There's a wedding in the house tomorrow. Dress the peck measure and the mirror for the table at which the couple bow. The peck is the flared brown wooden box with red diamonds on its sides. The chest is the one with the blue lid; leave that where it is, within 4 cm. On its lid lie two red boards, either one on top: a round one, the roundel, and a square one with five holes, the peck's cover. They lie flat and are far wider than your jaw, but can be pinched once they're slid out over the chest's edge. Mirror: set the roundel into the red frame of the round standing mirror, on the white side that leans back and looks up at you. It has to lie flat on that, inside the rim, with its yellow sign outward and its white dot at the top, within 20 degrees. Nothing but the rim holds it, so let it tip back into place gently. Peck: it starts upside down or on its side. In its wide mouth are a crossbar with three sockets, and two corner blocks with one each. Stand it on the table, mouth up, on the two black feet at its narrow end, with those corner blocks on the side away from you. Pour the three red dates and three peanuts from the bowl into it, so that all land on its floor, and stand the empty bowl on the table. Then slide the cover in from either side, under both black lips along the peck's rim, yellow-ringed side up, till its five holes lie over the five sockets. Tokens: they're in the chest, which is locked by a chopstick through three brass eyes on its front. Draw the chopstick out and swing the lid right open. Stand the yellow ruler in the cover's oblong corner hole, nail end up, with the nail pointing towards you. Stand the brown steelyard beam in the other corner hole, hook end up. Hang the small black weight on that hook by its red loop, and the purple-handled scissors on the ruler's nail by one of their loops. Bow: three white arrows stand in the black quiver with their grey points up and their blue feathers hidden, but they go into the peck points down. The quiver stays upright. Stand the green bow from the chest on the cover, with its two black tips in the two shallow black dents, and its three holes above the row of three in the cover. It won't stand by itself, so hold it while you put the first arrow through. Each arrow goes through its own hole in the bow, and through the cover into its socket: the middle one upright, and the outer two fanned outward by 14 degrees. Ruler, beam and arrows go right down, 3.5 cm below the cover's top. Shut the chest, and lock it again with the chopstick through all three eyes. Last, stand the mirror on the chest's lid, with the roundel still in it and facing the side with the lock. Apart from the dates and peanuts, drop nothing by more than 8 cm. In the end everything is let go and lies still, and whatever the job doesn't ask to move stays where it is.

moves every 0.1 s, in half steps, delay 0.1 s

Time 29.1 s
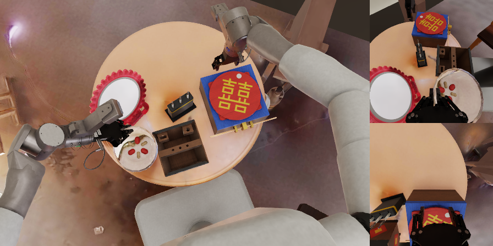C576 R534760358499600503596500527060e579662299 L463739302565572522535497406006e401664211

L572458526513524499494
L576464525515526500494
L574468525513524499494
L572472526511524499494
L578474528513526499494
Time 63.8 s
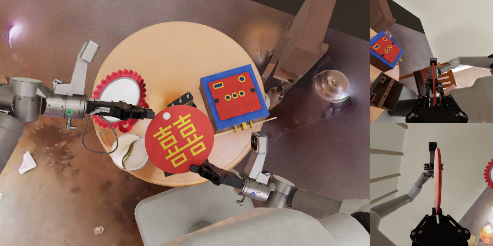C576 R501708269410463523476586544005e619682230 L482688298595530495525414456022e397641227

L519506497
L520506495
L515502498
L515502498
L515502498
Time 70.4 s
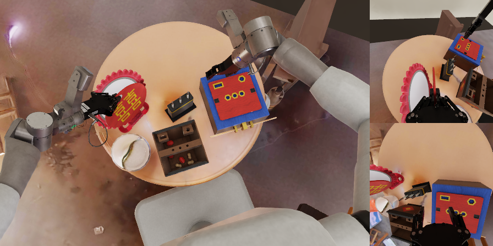C576 R526748346471596501592527527060e598670288 L450740326561560551573481434005e401657223

R530538535502500476500
R531540533500498475500e459480533
R526532529501500480500e465476530
R526524529502500484500
R521520524503500488500
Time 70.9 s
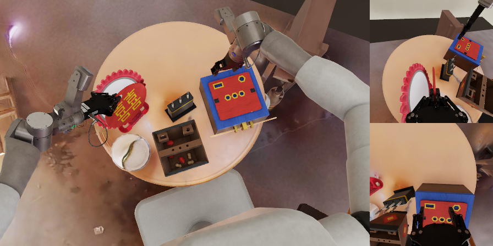C576 R532756352488599502595511528060e590667293 L450740326561560551573481434005e401657223

R516518517502500490500
R512514511500500492500
R508512510500500492500e483482516
R506510510501500494500e488480515
R509506513501498494500
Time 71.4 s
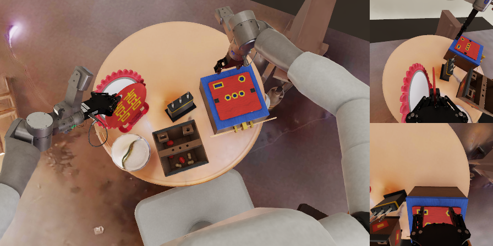C576 R536760356495600502596504527060e585666296 L450740326561560551573481434005e401657223

R510506511501500494500
R508506508
R507508506501500494500
R505504505e492488508
Re496488507
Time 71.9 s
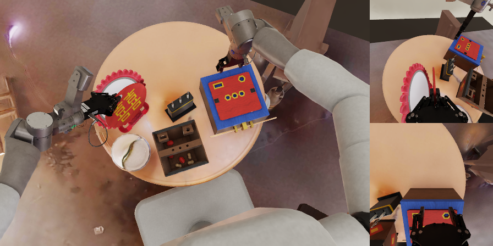C576 R537762357499600503596501527060e583664297 L450740326561560551573481434005e401657223

R503498505
R503500503
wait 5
L494506507
L491510512
L493510511
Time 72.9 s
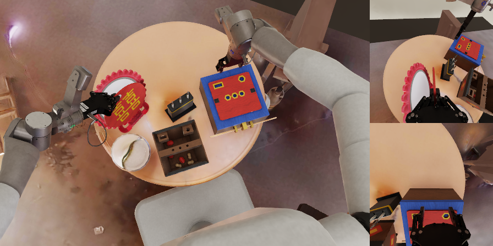C576 R538762357499600503596500527060e582663298 L448741327561561551573481435005e401657223

L498508510498500500496
L496510507
L498508510496500499496
L496508509
L498506510499500498496
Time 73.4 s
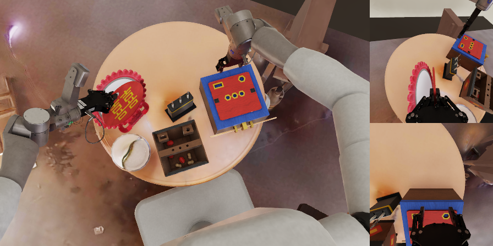C576 R538762357499600503596500527060e582663298 L446743329561561550573480435005e403658226

L499504504
hold
hold
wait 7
L500504502499500498496
L500506502
